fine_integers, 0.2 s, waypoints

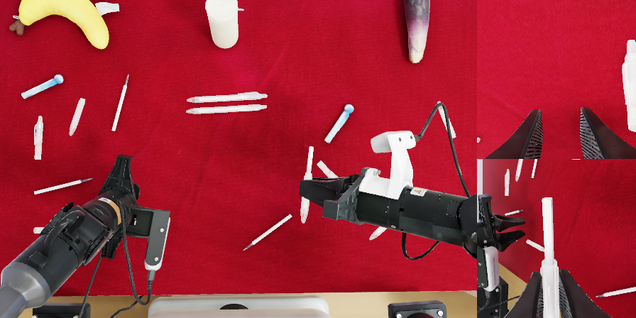R 247 -108 210, 20 79 -58, 12 -61 -78, 10. L 232 180 66, 17 -5 -98, -96 22 -18, 24. Camera 257 -10 853, 5 0 -100, -2 -100 -1
24723,-10812,21022,-22051,-247,-2931,989,23179,17985,6588,-18939,23697,-2267,2439

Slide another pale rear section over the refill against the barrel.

24729,-10811,21025,-22052,-267,-2942,0,20427,19508,5914,-20411,23327,-870,2570
